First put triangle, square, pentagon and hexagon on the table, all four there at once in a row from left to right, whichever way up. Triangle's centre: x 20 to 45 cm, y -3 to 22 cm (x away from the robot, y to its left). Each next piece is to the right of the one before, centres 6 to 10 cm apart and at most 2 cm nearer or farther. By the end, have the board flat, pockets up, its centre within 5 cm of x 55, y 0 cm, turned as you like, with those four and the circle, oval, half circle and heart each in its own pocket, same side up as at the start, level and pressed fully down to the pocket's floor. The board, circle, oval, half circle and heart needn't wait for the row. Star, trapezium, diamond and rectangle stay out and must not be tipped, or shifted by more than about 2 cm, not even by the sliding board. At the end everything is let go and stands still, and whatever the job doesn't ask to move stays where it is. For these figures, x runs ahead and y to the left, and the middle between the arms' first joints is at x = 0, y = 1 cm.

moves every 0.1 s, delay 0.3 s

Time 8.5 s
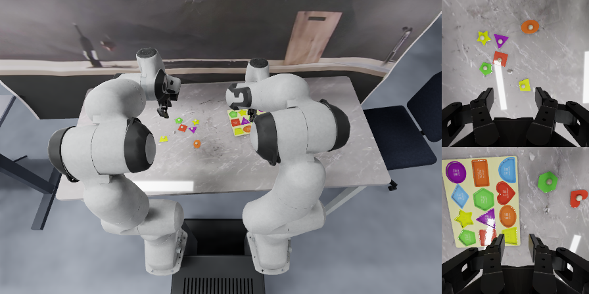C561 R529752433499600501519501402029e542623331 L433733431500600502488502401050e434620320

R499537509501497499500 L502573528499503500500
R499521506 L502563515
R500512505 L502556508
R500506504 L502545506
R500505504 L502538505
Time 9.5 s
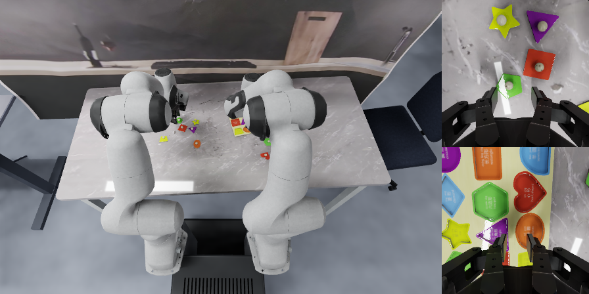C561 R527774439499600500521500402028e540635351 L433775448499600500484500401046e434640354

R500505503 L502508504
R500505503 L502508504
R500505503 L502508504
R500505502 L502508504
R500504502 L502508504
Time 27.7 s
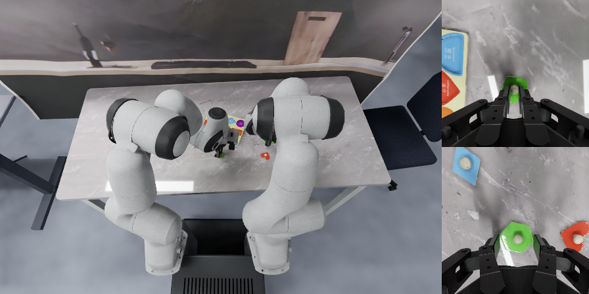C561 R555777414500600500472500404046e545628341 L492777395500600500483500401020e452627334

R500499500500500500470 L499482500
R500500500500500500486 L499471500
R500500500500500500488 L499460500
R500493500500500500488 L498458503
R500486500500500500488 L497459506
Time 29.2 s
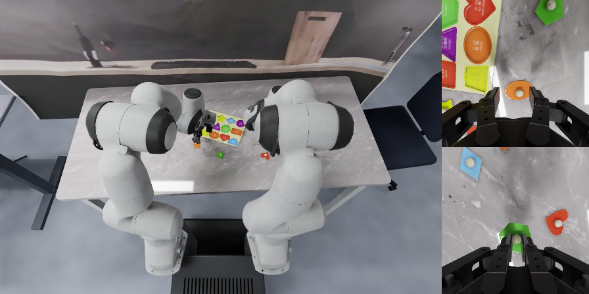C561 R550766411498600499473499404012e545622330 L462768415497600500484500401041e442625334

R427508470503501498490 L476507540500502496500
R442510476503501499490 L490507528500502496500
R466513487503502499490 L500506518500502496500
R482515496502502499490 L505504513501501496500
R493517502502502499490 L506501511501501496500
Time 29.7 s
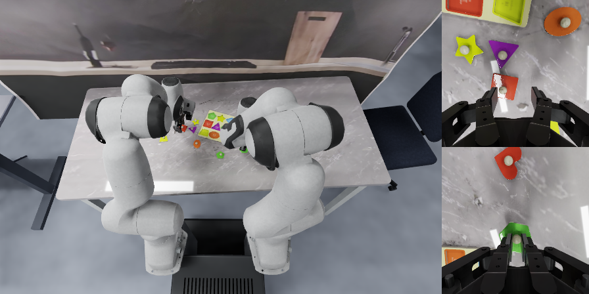C561 R517769396499600498474498403012e539620324 L439774434496600499484499401046e437633346

R497521506502502499490 L506499511502501496500
R497523507 L506496512503501496500
R497524506 L506496511503501496500
R497522506 L506496511503501496500
R497520507 L506496510502501496500
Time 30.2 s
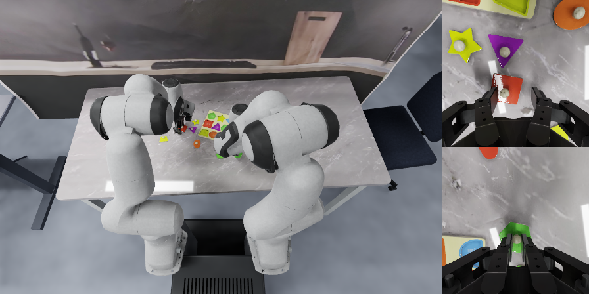C561 R514771393499600499474499403012e537620325 L439778434496600497484497401046e436636350

R497516508 L506496510502501496500
R497513508 L506495510502501496500
R497512508 L506495509502501496500
R497511509 L506495509502501496500
R497511509 L506494509502501496500
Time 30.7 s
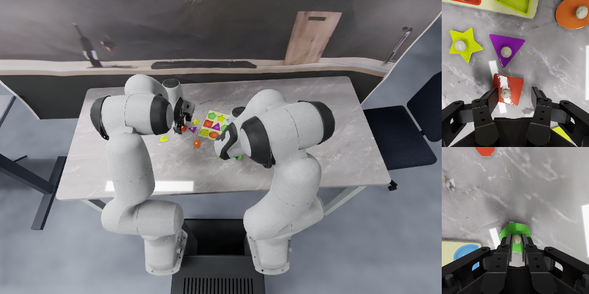C561 R514775393499600499474498403012e536622328 L439778434496600498484497401046e437636351

R497511509 L506494509502501496500
R497511509 L506494509502501496500
R497511508 L506494509502501496500
R497510507 L506494509502501496500
R498508506 L505495508502502497500
R498506506 L504496507502501498500
R498504505 L502497504
R498503505 L501497503
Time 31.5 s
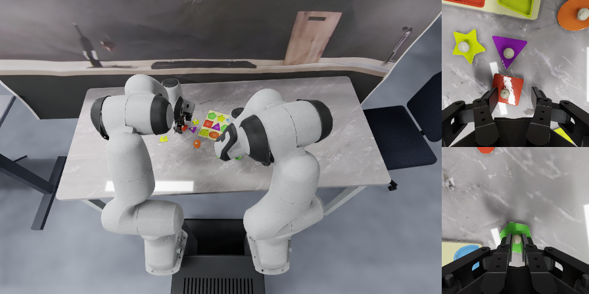C561 R513776393500600500473499404012e535623330 L440778436498600499484498401046e437636351

R499503504 L500497502
R499503504 L500496502
R499503504 L500496502
R499503504 L500496502
R499503504 L500496502
R499503503 L500496502
R499503502 L500497502
R499502501 L500497501
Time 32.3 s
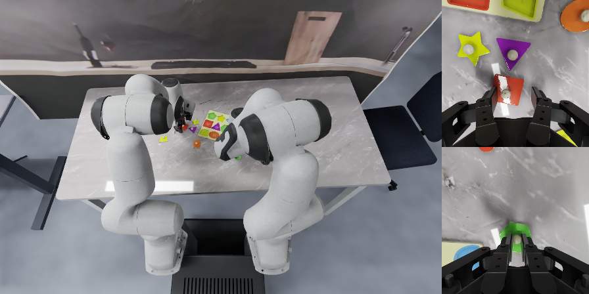C561 R513777394500600500473500404012e535623331 L440778436499600499483499401046e437637351

L500497500
L500498500
L500498500
L500498500
L500498500
L500498500
L500498500
L500498499
L500498499
L500498499
R500500500500500500522 L500498499500500500460
R500499500500500500522 L500498499500500500460
R500499500500500500522 L500498499500500500460
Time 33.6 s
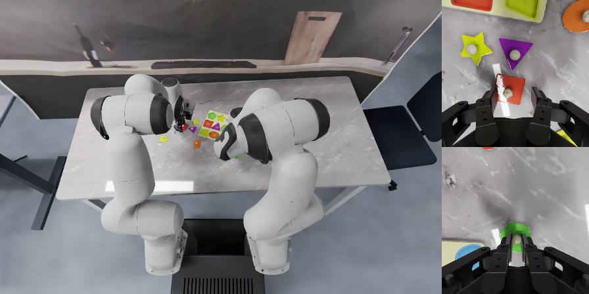C561 R513777395500600500473500404012e534623331 L440778437499600500483500401046e436637351

R500498500500500500513 L499498498499500500469
R500489501 L499500496499500500484
R500481501 L499499496499500500488
R501470501 L499492496499500500488
R501460499 L499485496499500500488
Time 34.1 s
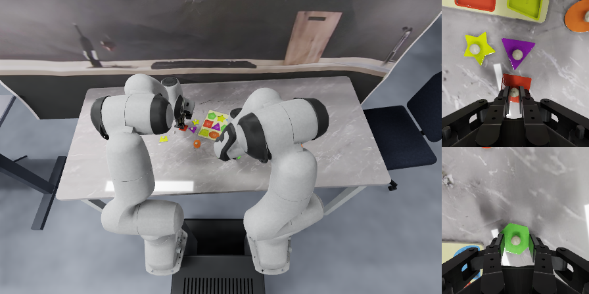C561 R513778395500600500473500404034e534623331 L440777438500600501483501401012e436636351

R504459498 L500474496
R507460497 L500464495
R522468501 L502465491
R537476506 L503470488
R560482515 L513481473
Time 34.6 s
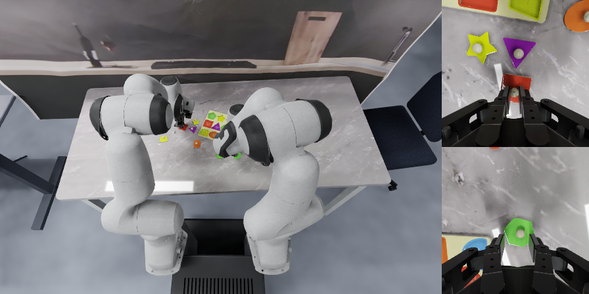C561 R512772397500600500472500404034e536622329 L440774438500600501483501401012e436635349

R578485523 L522490457
R591485530499498501505 L537496434
R595487535499499501505 L548497417
R594491537498499501506 L556497407
R590495539498499502500 L558497402
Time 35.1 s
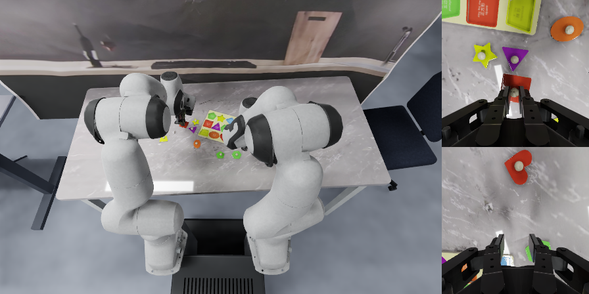C561 R532768405501600501471502404034e541621328 L446768433501600500481500402012e437630342

R587497540498498503500 L548499412
R585498542498498503500 L538502424
R585498543498499504500 L522506448502498501490
R585498544498499504500 L510509466502498501490
R583500544499499505505 L501511482502498501490
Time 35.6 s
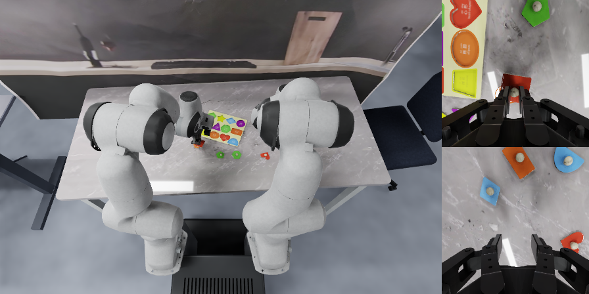C561 R570767419504600501472502404040e549626336 L469770403501600498481498402012e442624331

R581501544499499505505 L498513491501497502490
R568504539500499505506 L498514494501498502490
R555505534500499505500 L499516496
R533507526501499506500 L499516497
R515506519501499506500 L498514497
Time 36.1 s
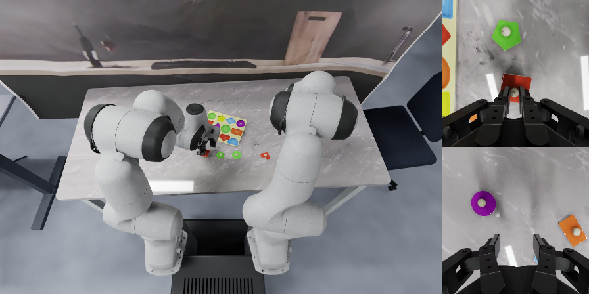C561 R604769434505600499471500404045e558636350 L472773396501600499482499402012e444623328

R501505512502499506500 L498511497
R494502508502498506500 L499508498
R492499506502499506500 L499506498
R493497506503499506500 L499505498
R493494507503499506500 L499505498
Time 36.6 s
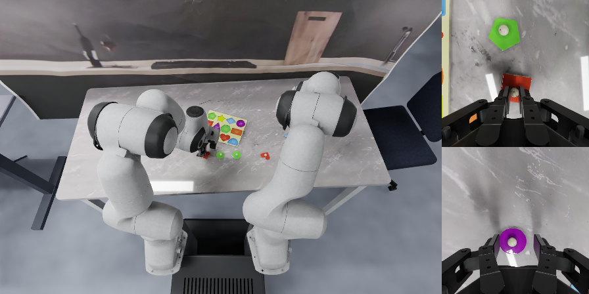C561 R615777439505600497471499404046e564645358 L471776395501600499482499402012e444624331

R493494507504499506500 L499505498
R493494506503499506500 L499505498
R493495506503499506500 L500504498
R493494505503499506500 L500503498
R493494505503499506500 L500502498
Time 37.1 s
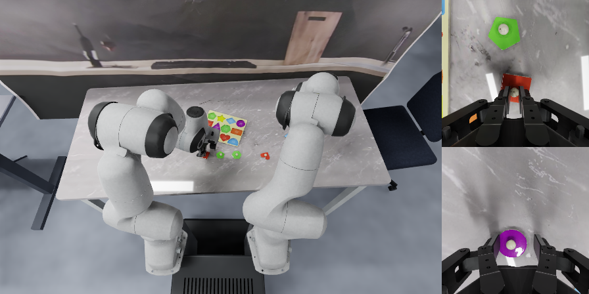C561 R614778439505600497472498404046e564646359 L471776395500600499482500402012e445624331

R493494505503499506500
R493494505503499506500
R493493505503499506500
R493493505503499506500
R493493504503500506500
R493493504503500506500
R493493504503500506500
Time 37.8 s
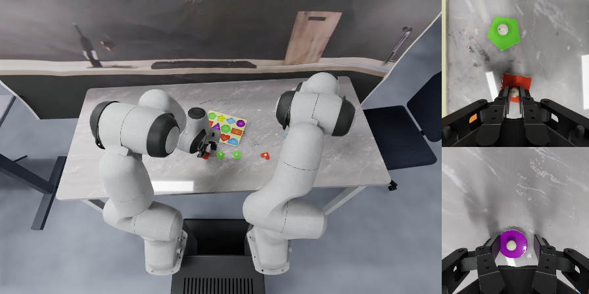C561 R614779440505600497472498404046e564647359 L472777395500600500482500402012e445624331

R493493504503499506500
R493493504503499506500
R494493504503499505500
R494493503503500505500
R494493503503500504500
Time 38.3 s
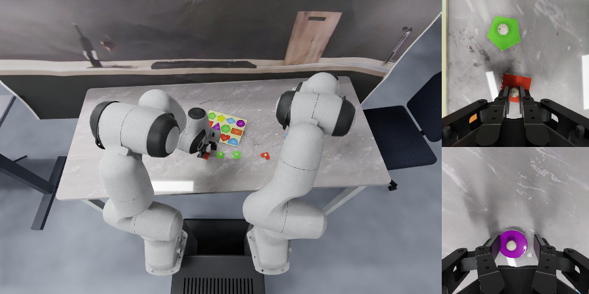C561 R614779440504600497472499404046e565647359 L472777395500600500483500402012e445624331

R494493503502499504500
R495487505502499504500 L499500499500500500522
R496482507502499504500 L499499499500500500522
R496482507502499504500 L499499499500500500522
R495484505502499504500 L500498500500500500513
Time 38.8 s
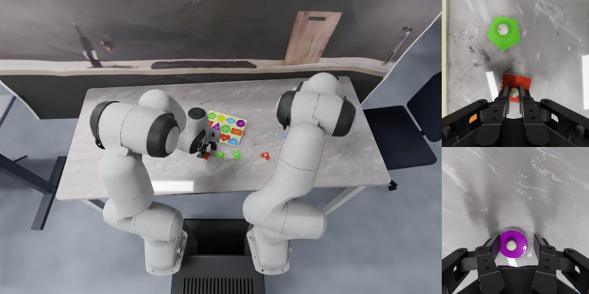C561 R614779440504600498472499404046e565647359 L472777395500600500483500402012e445624331

R494488502501499505500 L501490501
R494492501501500505500 L501483502
R494494501501500505500 L501472502
R495496501501500504500 L501462502
R495496502502500504500 L500460503500499500500
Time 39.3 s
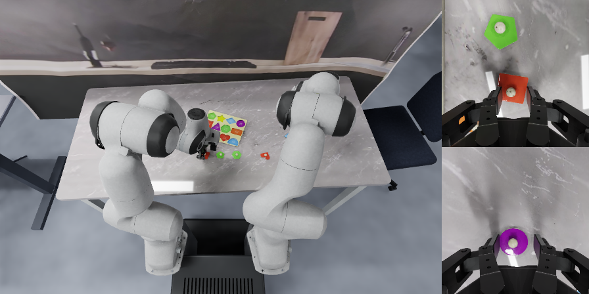C561 R614778441504600499472500404046e565647359 L471778394499600500483500402034e445624330

R495495502502500504500 L500462505500498499500
R495495502502500504500 L495471516500491499500
R495495502502500504500 L490480528499484499500
R495495502502500504500 L481488551499474498506
R495495502502500504500 L475492571498466498506
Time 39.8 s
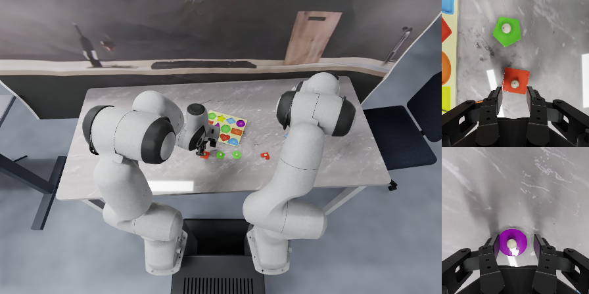C561 R614778441504600498472499404046e565647359 L470769396499600501484501401034e443622326

R496495502502499504500 L473499585498461498510
R497495501501499503500 L474506591498459498505
R498495500 L481513581497465498506
R498495500 L488517568497471497500
R498495500 L498519547497481497500
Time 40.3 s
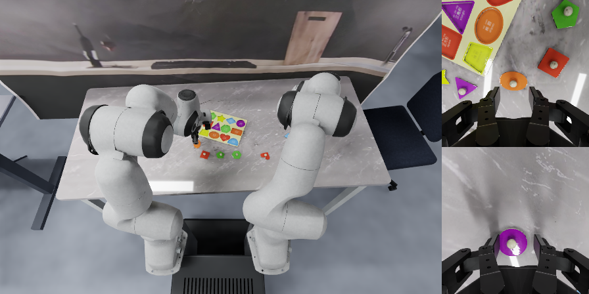C561 R614779442501600500472500404046e566647359 L458766417498600502525503403044e442624332

R498495500 L503517530497488497500
R498495500 L507513517498493497500
R498495500 L508509511498496497500
R498495499 L508505510499497497500
R499495499 L508504510500498496500
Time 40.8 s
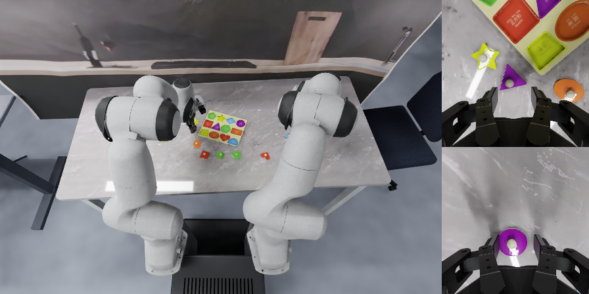C561 R614779442500600500472500404046e566647359 L453774432497600500548502412046e443633345

R499495499 L509502511500498496500
R500495499 L509501511500499496500
R500496499 L509499512500499496500
R500496499 L509498512501499496500
R500496499 L509496512501499496500
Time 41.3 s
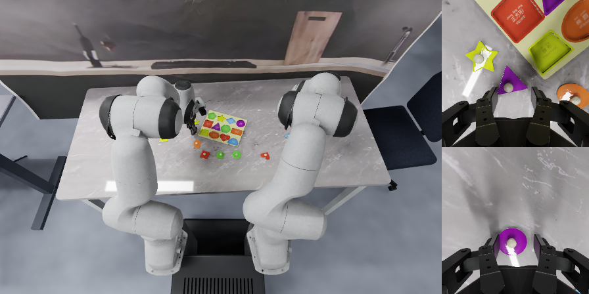C561 R613778442500600500473500404046e566647359 L453777431497600499549501413046e444635348

R500496499 L509496512501499496500
R500495499 L508496511500499496500
R500496499 L508496511500499496500
R500496499 L509496511500499496500
R500496498 L508496511500499496500
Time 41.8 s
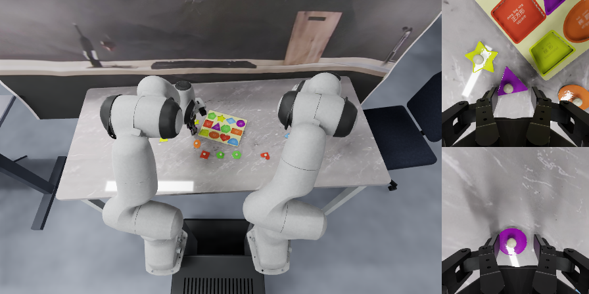C561 R613778442500600500473500404046e566647359 L453778432497600499550501413046e444635349

R500496498 L508496511500499496500
R500496498 L508496511500499496500
R500496498 L508496511500499496500
R500496498 L508496511500499496500
R500496498 L507496509
R500496499 L505498505
R500497499 L502499501
R499499499
R499500498 L501499498
R499501498 L501498498
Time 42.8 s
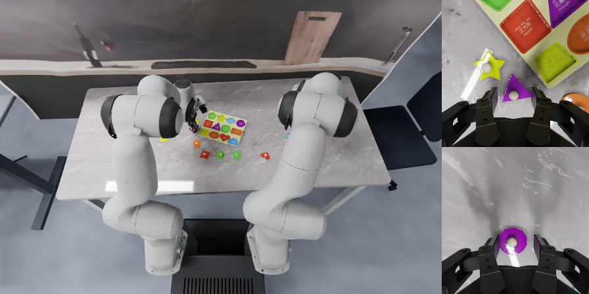C561 R613777442500600500472500404046e566647359 L455777435500600501552501414046e444636349

R499501498 L501498499
L500498499
R499501498 L500498498
L500499498
L500499498
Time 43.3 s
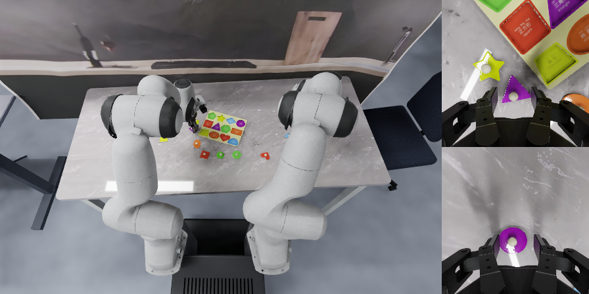C561 R613777442500600500472500404046e566646359 L455777435500600500551500414046e443636350

L500499498
L500499498
L500499498
L500499499
hold
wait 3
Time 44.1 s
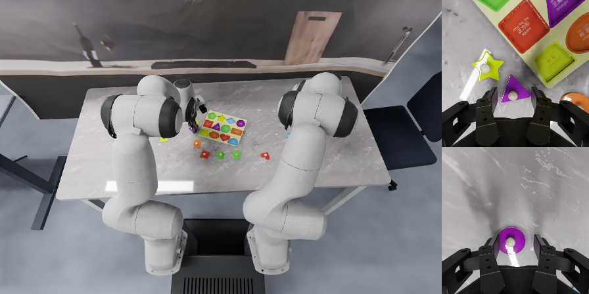C561 R613778442499600499472499404046e566646359 L455777435500600499551499414046e443636350

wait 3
R500500501500500499460 L500499499500500500460
R500500501500500499460 L500499499500501500460
R500500501500500499460 L500499499500501501460
R501500501500500499470 L500499499500500501470
R501500501500500499486 L500499499500500501485
R501501500500500499488 L500499498500500501488
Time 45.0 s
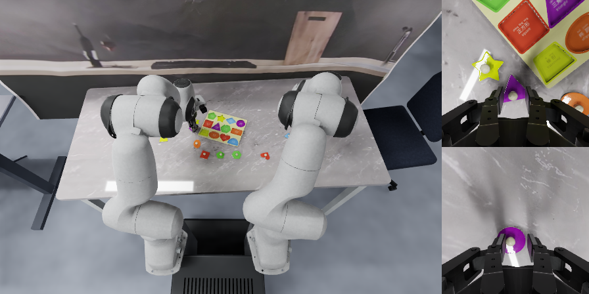C561 R613777442499600499473499404014e566646358 L455777435500600499550499413016e443636350

R501501500500500499488 L500493499500500501488
R502501500500500499488 L500486499500500501488
L500476499
L499466498
L499465495
L498468492
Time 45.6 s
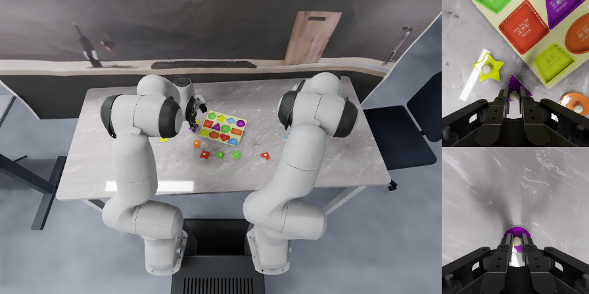C561 R613777442500600500473500404012e566646358 L455776435500600499550499413012e443635349

L496478477
L494488463
L491495438
L490498419
L490499408
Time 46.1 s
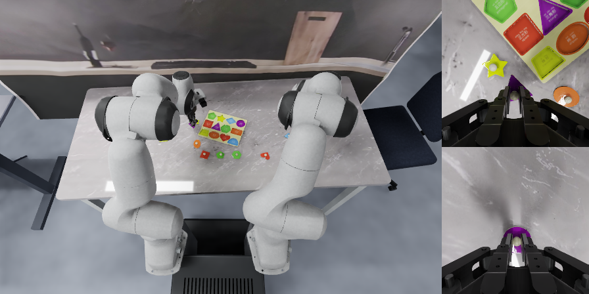C561 R613777442500600500473500404012e566646358 L455767434501600498550498413012e442631343

L490499403504500501490
L492500415504500501490
L493501429504499501490
L496504452504499501490
L498507471504499501490
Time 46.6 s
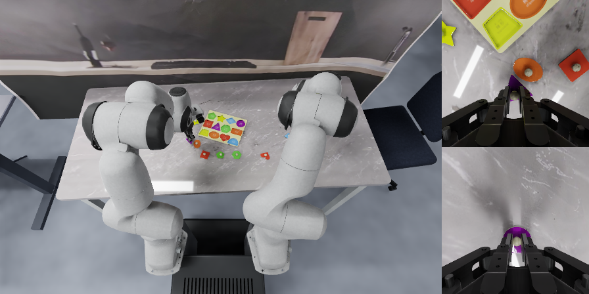C561 R613777442500600500473500404012e566646358 L453770410501600496549496413012e441625334

L501509484504499501490
L502511491503499501490
L503512494503499501490
L502513495503498501490
L502513495
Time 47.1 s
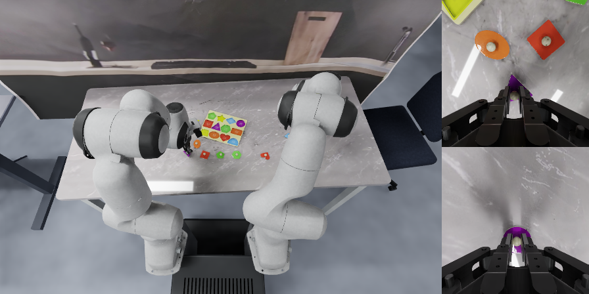C561 R613777442500600500473500404012e566646358 L451773396501600497549497413012e440622327

L502512495
L502509495
L503507495
L503505495
L503504496
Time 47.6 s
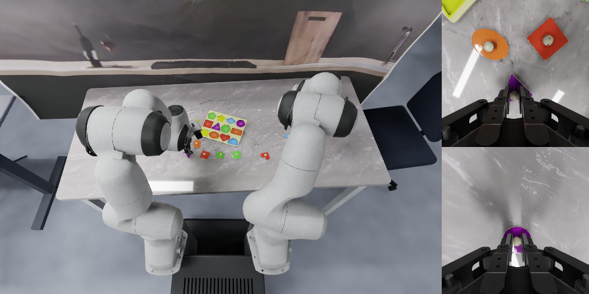C561 R613777442500600500473500404012e566646358 L451776396500600498549498413012e440623329

L503503496
L503503496
L503503496
L503503496
L503503496
L503504495
L501503495
L499502497
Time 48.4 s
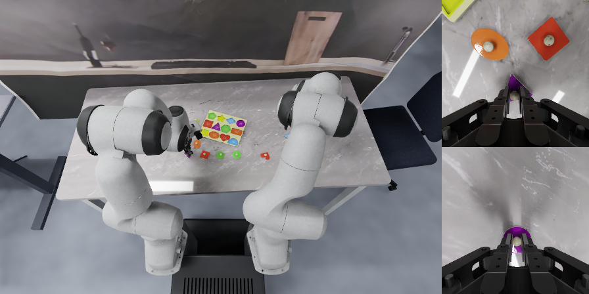C561 R613777442500600500473500404012e566646358 L451776396500600499550499413012e440623330

L498501499
L497500500
L497500500
L497500500
L497500500
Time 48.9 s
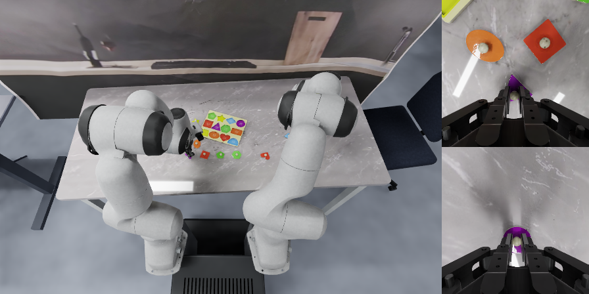C561 R613777442500600500473500404012e566646358 L452777395500600500551499414012e441623330

L497500500
L497500500
L497500500
L498500500
hold
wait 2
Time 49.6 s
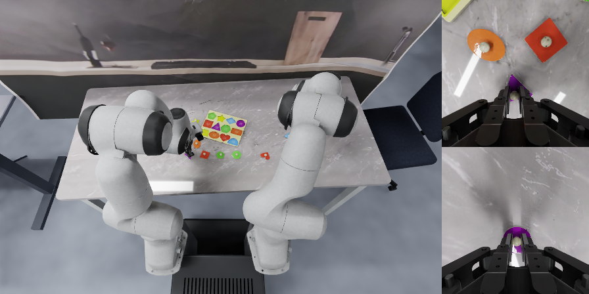C561 R613777442500600500473500404012e566646358 L452777395500600500551500414012e441623330

hold
R500493500 L501500499500501500522
R500486500 L501499499500500500522
R500475500 L501498499500500500522
R499464500 L500498499500500500513
R495463498 L500491500
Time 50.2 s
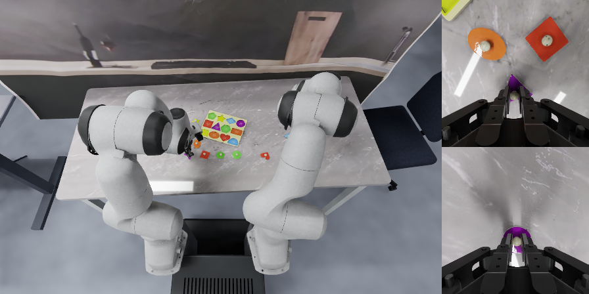C561 R613777442501600500473500404012e565646358 L452777395500600500550500414021e441623330

R490464496 L500483501
R474473495 L500473501
R460481494 L500463500
R435487492 L502462499
R416490491 L504465498
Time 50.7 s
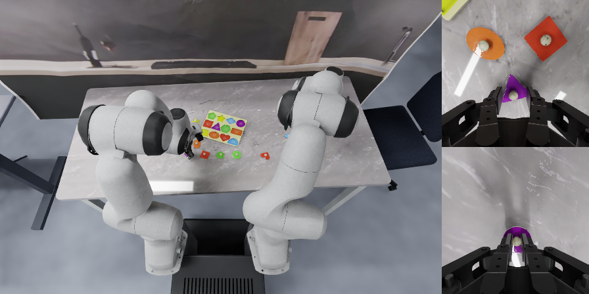C561 R613770444502600501473502404012e563643357 L452776395499600500550501414034e440622328

R401489491 L514475496
R394488492 L524485494
R392487491 L537494493498500500509
R394486491 L547499493498501500509
R397487491 L547503495498501500512
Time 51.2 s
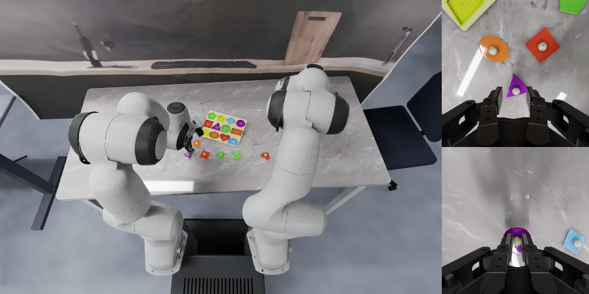C561 R586770446502600499472499404012e554640355 L454768397500600501551501414034e440620322

R400488491 L544507499
R404491492 L530511503
R408493492 L519515507
R425496493 L509517509
R440499493 L505518509
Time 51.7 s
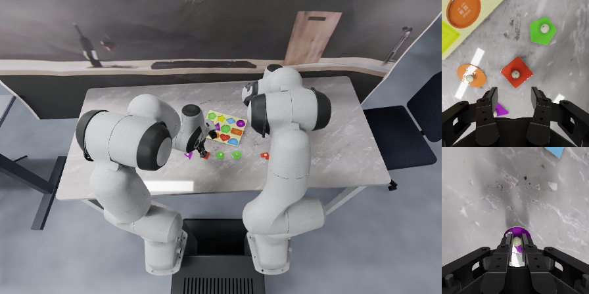C561 R545769446501600499472500404012e541636352 L470769393500600501550501413046e443620322

R464502495 L504516509
R482506496 L504514509
R495509498 L504510509
R500510498 L504507509
R500509498 L503504509
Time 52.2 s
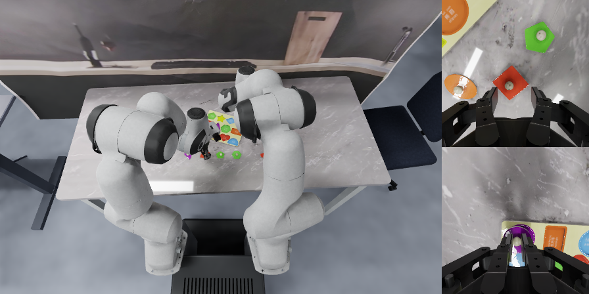C561 R521770444501600500473500404012e533637352 L471775393500600500550500413046e446622327

R500507499 L503502509
R500505499 L503501509
R499502499 L503500509
R499500500 L503500509
R499499500 L503500507
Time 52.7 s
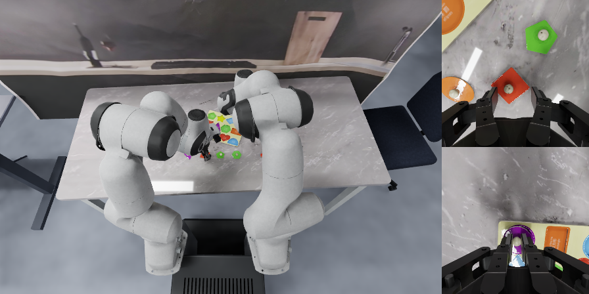C561 R522774444501600500473500404012e533638353 L472777393500600500550500413046e446624330

R499498500 L502501506
R499498500 L501501505
R499498500 L501501505
R499498500 L501500505
R499498500 L501500505
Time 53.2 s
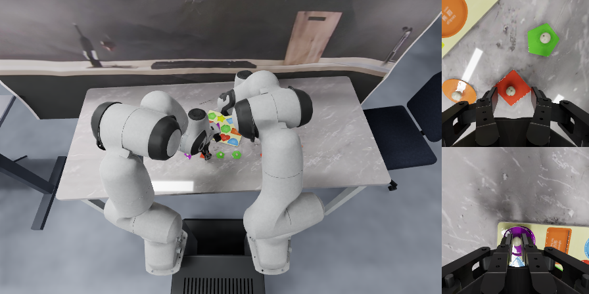C561 R522775444501600500473500404012e533639354 L472777394500600500550500413046e447624330

R499498499 L501500505
R498498499 L501500505
R499498499 L501500505
R499498499 L501500504
R499498499 L500501502
R499498499
R499498499
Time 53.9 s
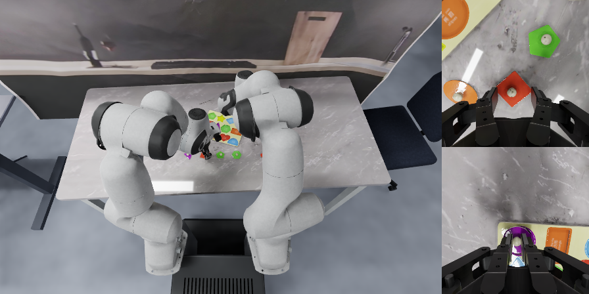C561 R522775444501600500472500404012e533639354 L472777395500600500550500413046e447624330

R499498499
R499498499
R500498499
R500498499
R500498499
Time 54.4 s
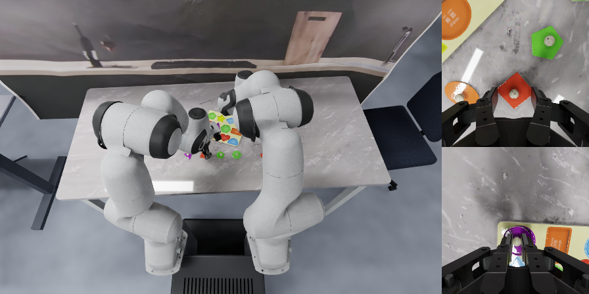C561 R522775444501600500473500404012e533639354 L472777395500600500550500413046e447624331

R500498499
R500498499
R500498499
R499499498 L500498500500500500460
R497499497 L500499500500500500460
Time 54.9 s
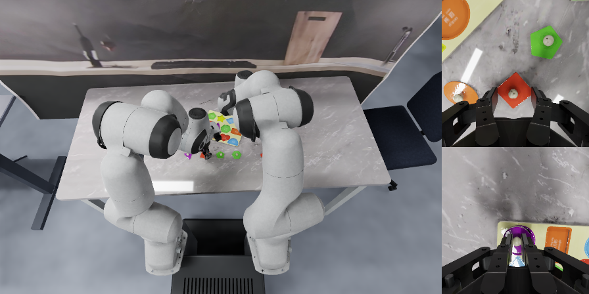C561 R521775444501600500473500404012e533639354 L472777395500600500550500413046e447624331

R497500497 L500499500500500500460
R498500498 L500499500500500500470
R499500498 L500499500500500500485
R500500498 L500499499500500500488
R500500498 L500499499500500500488
